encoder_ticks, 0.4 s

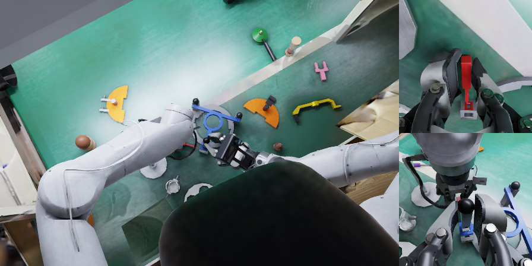R joints -36 -26 -17 -130 -36 39 -14, 318 -59 180, 73 62 -29, 65 -76 1, 18. L joints 2 -86 32 -73 -135 43 40, 385 28 20, 4 6 -100, 78 -63 -1, 11. Camera 192 19 1037, 18 -7 -98, -37 -93 0
1642,1750,1860,568,1636,2487,1892,18,2073,1070,2410,1222,512,2539,2504,11

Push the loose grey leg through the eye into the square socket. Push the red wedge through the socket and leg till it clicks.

1644,1737,1857,561,1628,2518,1918,5,2071,1069,2411,1223,511,2537,2504,0
